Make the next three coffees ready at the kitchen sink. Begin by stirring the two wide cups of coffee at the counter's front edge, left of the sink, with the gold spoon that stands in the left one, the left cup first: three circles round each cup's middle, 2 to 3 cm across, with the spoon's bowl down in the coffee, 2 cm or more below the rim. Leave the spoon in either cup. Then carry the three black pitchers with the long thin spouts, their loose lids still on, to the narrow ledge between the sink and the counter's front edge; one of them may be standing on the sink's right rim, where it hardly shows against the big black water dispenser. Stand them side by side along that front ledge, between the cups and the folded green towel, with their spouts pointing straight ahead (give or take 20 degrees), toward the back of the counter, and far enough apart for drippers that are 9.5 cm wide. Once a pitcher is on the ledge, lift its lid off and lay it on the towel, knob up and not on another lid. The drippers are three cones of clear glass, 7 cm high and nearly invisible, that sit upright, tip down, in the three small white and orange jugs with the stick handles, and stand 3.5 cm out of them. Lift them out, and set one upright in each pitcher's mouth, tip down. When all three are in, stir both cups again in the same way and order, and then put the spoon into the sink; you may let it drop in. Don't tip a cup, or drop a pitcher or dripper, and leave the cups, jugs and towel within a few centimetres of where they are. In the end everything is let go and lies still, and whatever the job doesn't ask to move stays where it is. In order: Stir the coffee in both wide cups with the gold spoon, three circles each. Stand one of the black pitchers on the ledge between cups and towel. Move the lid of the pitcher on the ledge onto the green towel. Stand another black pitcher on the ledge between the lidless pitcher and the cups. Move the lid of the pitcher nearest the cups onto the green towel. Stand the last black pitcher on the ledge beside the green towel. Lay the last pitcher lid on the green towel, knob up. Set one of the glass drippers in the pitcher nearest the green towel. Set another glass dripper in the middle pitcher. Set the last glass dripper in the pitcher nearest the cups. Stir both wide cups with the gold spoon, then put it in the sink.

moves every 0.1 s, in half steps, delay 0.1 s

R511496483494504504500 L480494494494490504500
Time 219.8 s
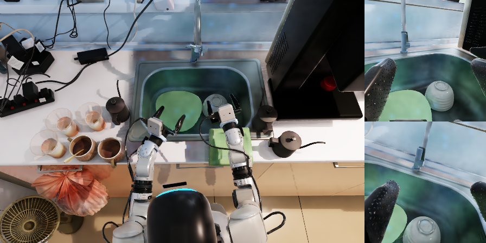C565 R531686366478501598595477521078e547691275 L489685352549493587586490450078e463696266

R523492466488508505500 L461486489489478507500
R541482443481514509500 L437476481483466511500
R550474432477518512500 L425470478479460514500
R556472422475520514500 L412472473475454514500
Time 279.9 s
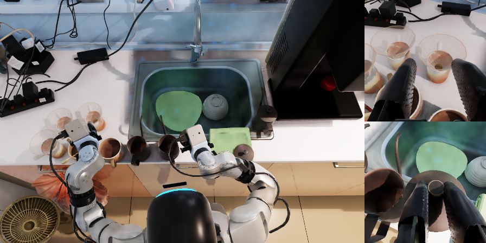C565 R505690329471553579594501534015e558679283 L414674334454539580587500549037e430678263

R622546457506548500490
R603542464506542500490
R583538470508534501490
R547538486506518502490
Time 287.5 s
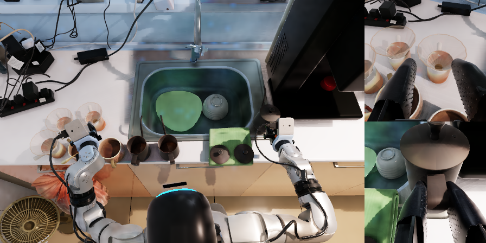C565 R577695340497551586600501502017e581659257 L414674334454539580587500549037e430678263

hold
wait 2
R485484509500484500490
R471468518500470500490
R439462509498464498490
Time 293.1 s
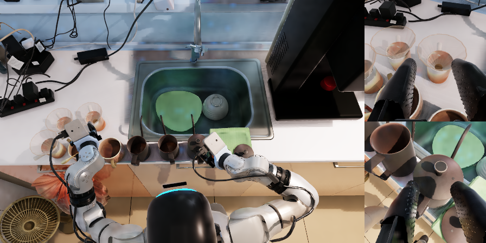C565 R513688318446562557573501568037e576663273 L413674334454539580587500549037e430678263

R509486517
R505488512
R507488513
R507488515504504502500
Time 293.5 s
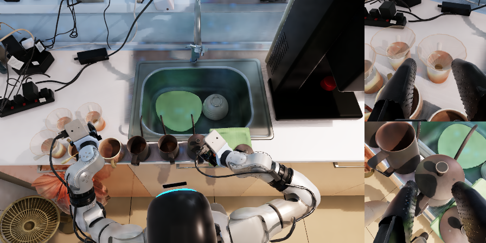C565 R513688318444563553570502572038e576661273 L413674334454539580587500549037e430678263

R507488515504504502500
R505492510
R504496506
hold
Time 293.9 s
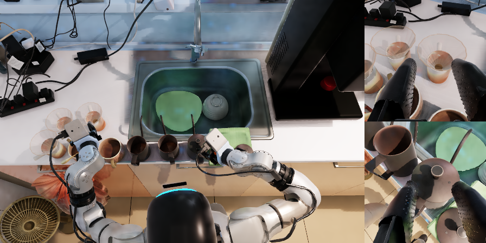C565 R514687319444562555571502571038e576661273 L413674334454539580587500549037e430678263

hold
hold
hold
R489518515
R480536528
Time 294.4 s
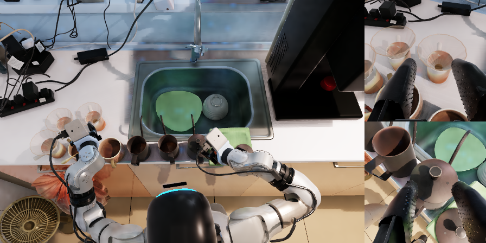C565 R514687320444562555571501570038e576662274 L413674334454539580587500549037e430678263

R473546534
R478546530
R485528517500500496462
R494516506500500496462
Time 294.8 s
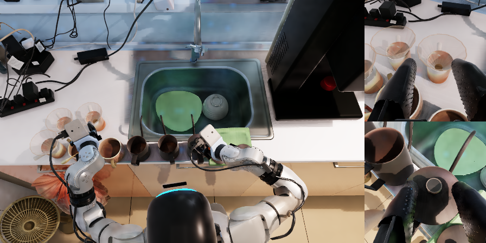C565 R510693326444561556572502570031e572667278 L413674334454539580587500549037e430678263

R496504500500498498477
R496502498500498500485
R496502498498498500486
R496502498500498500486
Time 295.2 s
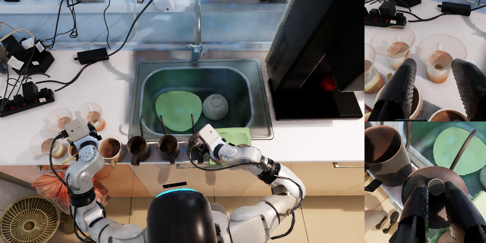C565 R509694326444562556572501570016e571668279 L413674334454539580587500549037e430678263

R496486496
R498472496
R498464496
R496458500
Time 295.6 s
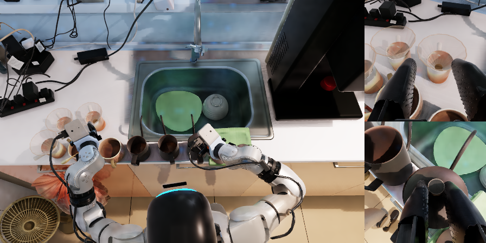C565 R509692326445562555571501570016e571667279 L413674334454539580587500549037e430678263

R496472500
R498484500
R500492500
R500492502
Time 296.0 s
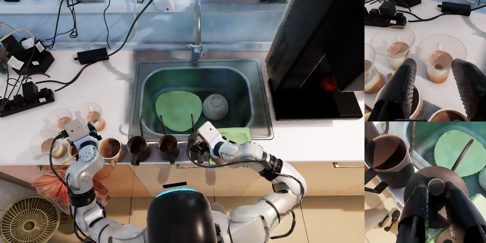C565 R509688326444562555571501570016e571665281 L413674334454539580587500549037e430678263

R500492502
R500492502
R500494502
R500496502
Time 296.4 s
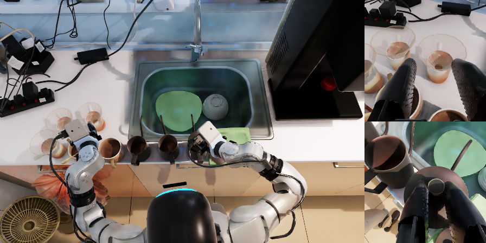C565 R509688326444562555571501570016e571664280 L413674334454539580587500549037e430678263

hold
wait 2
R522498526500512500490
R548500552500522500490
R582506579500538500490
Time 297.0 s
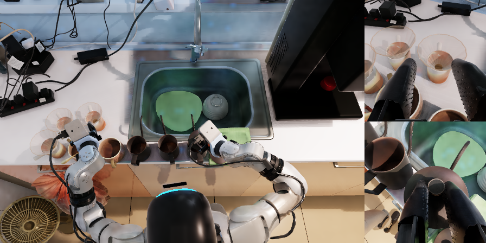C565 R511688328446562557573501568016e571664280 L413674334454539580587500549037e430678263

R601512590500548500490
R614538559498552500490
R618556529500554500490
R602564500502546498490
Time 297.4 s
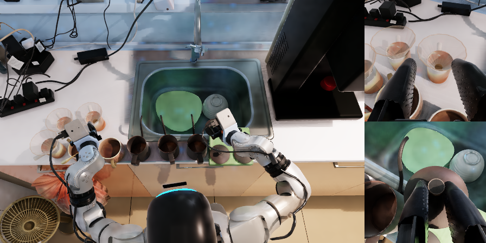C565 R528693339463563568589502546016e573664277 L413674334454539580587500549037e430678263

R583554494506540498490
R548544496506524498490
R520540502506512500490
R506524504
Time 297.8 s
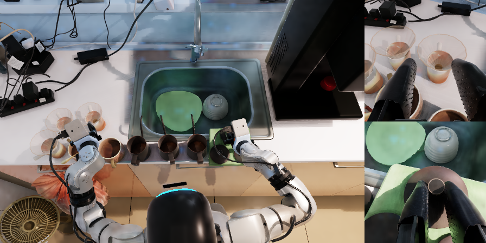C565 R541703338479563575597502526016e576668268 L413674334454539580587500549037e430678263

R506520498
R504510496
R502510494
R502510494
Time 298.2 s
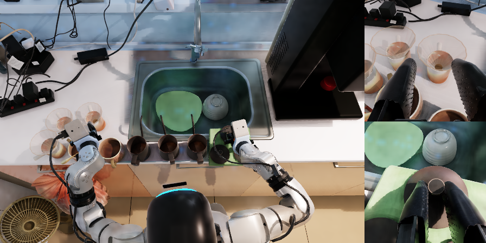C565 R541705339480561576597501525015e575670268 L413674334454539580587500549037e430678263

R502508494
R500506496
R500506496
R500504498
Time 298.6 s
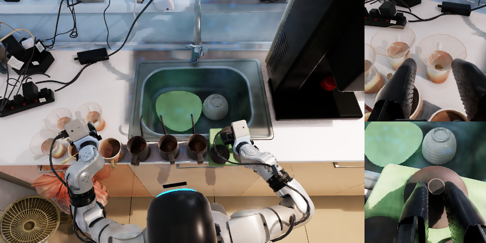C565 R541705339480562576597501525015e575670267 L413674334454539580587500549037e430678263

R500504498
hold
R500502498498500500518 L509512515491506511500
R500502498498500500518 L516524529482512523500
R501478490500500500513 L522540546471518536495
R505452482 L528552552464522543495
R516416473508498503500 L528556554460524547500
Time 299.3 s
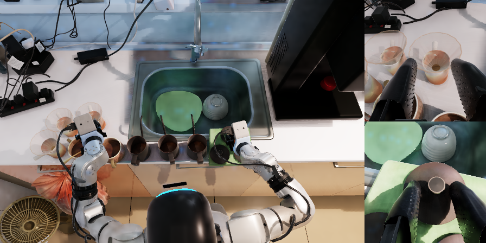C565 R542705337481563575597501525032e576669266 L417677340456541580590517541034e430676266

R526396472514498505500 L526556552462524547500
R532392478521498508506 L517548539469518538500
R531392490529498512506 L510540529476512530500
R528404500531498510505 L505524516487506517500
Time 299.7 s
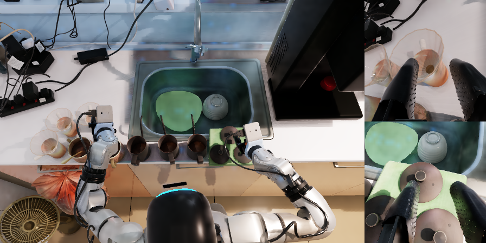C565 R549692331480560578597501524035e581659258 L422686349457546577587545522033e432671273

R526416504528498506500 L501508508495502508500
R514442505520498502500
R508470505510500499500 L502496502
R502486504 L502496504
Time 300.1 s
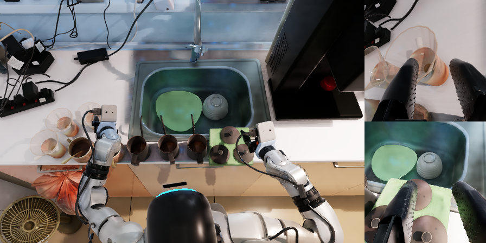C565 R552681330478549584597502525039e581657252 L422688350456548576585550518033e433670275

R502494502 L502496504
R502494502 L500494502
R502494502 L500496502
R502496502
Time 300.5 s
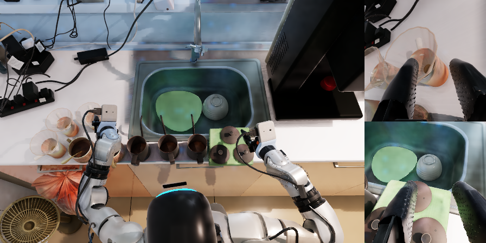C565 R552680331478548585597502525039e581657252 L423688350456548576585550518033e433670275

hold
hold
hold
L493508517
L485518533
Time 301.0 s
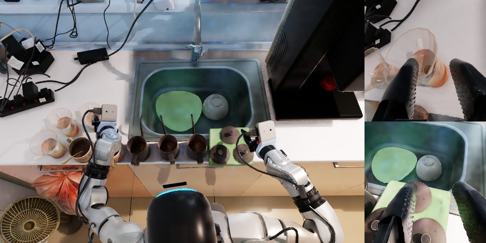C565 R553680331478548585597502525039e581657252 L423688351456547576585550518033e434669276

L476528544
L470532546
L473526536
L476522526
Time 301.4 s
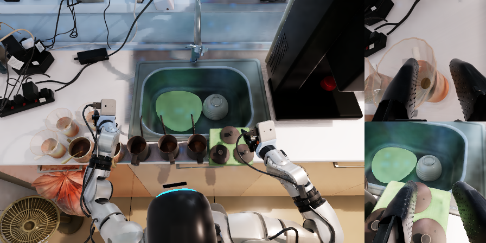C565 R553680331478548585597502525039e581657252 L420692358456547577585549518033e436668279

L485514513498500504467
L492506505498500502467
L496500500500500502482
L500502500500500500492
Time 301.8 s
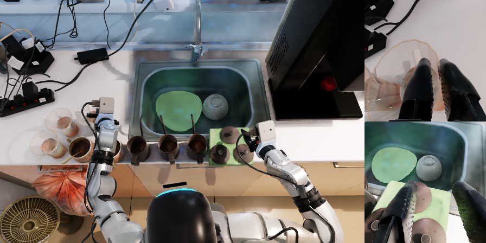C565 R553680331478548585597502525039e581657252 L417694360456547576585550519008e439667282

L502502500500500500492
L502502498498500500492
L502476498
L502450498
L502436500
L502436502
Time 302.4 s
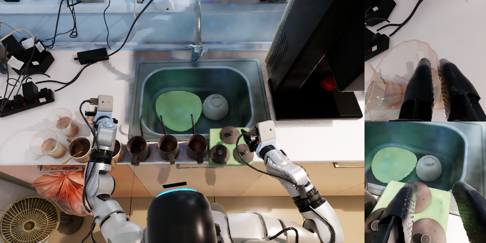C565 R553680331478548585597502525039e581657252 L417689360455548575585550518008e438665282

L502462500
L500482500
L500494500
L500494500
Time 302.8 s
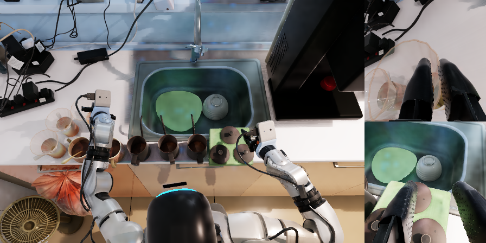C565 R553680331478548585597502525039e581657252 L417683360456549575585550518008e438661283

L500492500
L500492500
L498494500
L500496502
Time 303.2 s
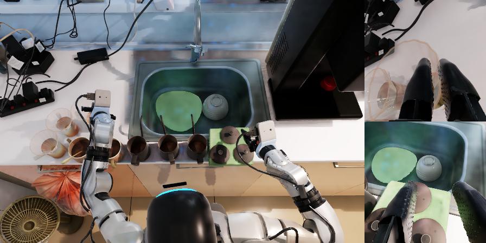C565 R553680331478548585597502525039e581657252 L417683360456549575585550518008e438661283

L500496502
hold
hold
hold
